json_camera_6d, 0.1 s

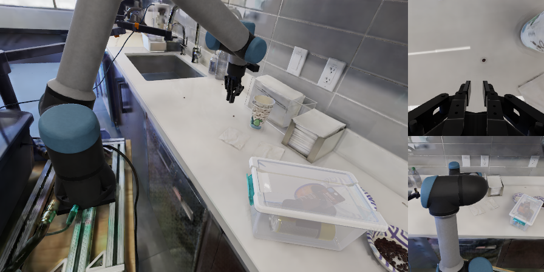R 118 -170 949, -12 81 57, 39 57 -72, 20. Camera 478, 12 -81 -57
{"arm": {"position": [0.118, -0.170, 0.949], "rotation": [0.912, -0.139, 0.386, 0.393, 0.568, -0.724], "gripper": 0.020}}

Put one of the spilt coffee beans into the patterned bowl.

{"arm": {"position": [0.119, -0.166, 0.951], "rotation": [0.912, -0.135, 0.388, 0.392, 0.567, -0.724], "gripper": 0.020}}
